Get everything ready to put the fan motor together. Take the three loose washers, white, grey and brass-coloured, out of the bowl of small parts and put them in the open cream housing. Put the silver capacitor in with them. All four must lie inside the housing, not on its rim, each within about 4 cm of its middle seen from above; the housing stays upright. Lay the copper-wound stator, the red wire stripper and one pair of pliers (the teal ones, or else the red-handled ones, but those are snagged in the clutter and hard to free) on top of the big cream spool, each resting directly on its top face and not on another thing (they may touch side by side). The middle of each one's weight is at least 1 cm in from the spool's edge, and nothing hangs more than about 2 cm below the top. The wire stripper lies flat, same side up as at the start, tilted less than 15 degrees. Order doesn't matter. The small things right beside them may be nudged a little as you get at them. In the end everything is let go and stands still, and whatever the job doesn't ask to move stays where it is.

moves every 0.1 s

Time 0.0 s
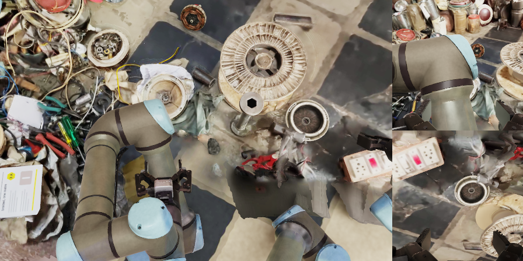C577 R616719296502588547400499507087 L467718280488558580599510507088

L506496509501503499500
L512493517502506497500
L525482537505513494500
L532475550508518492500
L533467558510520492500
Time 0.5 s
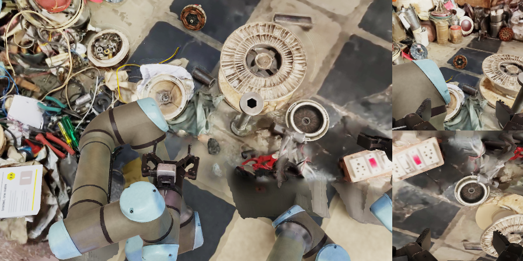C577 R616719296502588547400499507087 L476711294507552585600503491088

L529466556511519492500
L523463557511518493500
L519462558512518492500
L514460559513517493500
L511459559514517492500
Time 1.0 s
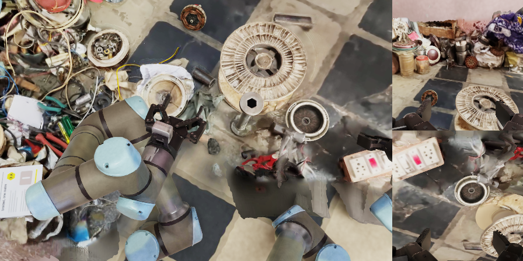C577 R616719296502588547400499507087 L486694320537533587593496462088

L506459560514517493500
L502459560514518493500
L497463557514517494500
L495466554514517494500
L493473548513516496500
